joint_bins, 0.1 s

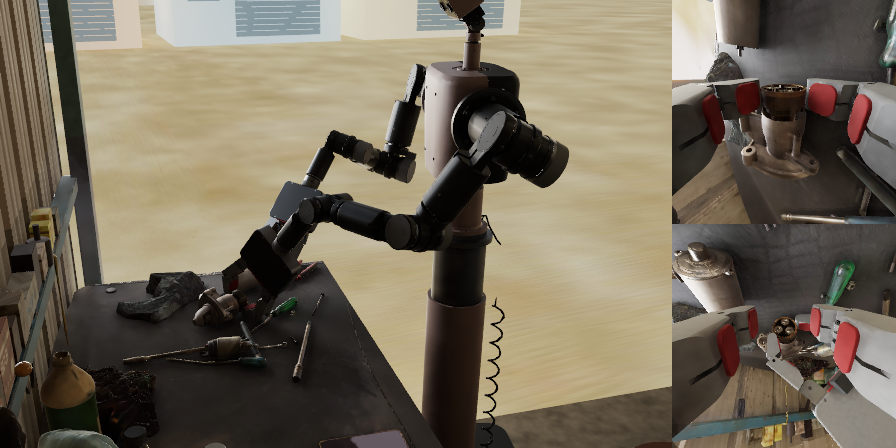R joints -75 96 -149 101 -3 -76 18, 514 -62 79, 48 42 -77, -67 75 -1, 75. L joints -119 -105 144 -59 -10 48 77, 585 5 29, 44 -48 -76, -55 52 -65, 26. Torso joints 152. Base. Camera 468 1687 856, -8 -94 -34, -100 8 0

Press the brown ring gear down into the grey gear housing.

128 128 128 128 128 128 128 180 128 128 128 127 128 129 128 5 128 128 128 128
